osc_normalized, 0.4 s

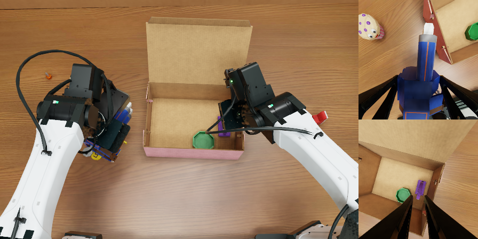R 328 -102 134, 39 16 -91, 22 -97 -7, 20. L 279 205 154, 20 -7 -98, -49 -87 -4, 74. Camera 23 42 902, 35 -1 -94, -3 -100 0

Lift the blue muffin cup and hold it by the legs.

[-0.018, 0.023, 0.048, 0.066, -0.166, 0.242, 0.55, -0.039, -0.289, 0.122, -0.005, -0.054, -0.291, 0.24]
